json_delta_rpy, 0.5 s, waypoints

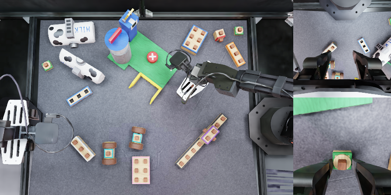R 142 -177 20, -1 -1 -100, 70 -71 0, 31. L -12 306 201, -1 -4 -100, 100 0 -1, 53. Camera 2 -9 844, 12 0 -99, 0 -100 0

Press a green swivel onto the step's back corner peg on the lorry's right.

{"right": {"position": {"x": -50.2, "y": 44.7, "z": 75.0}, "rotation": {"roll": 0.5, "pitch": -0.2, "yaw": 28.7}, "grip": 0.00}, "left": {"position": {"x": 1.9, "y": -0.5, "z": -5.1}, "rotation": {"roll": 1.5, "pitch": -0.5, "yaw": 0.2}, "grip": 1.00}}
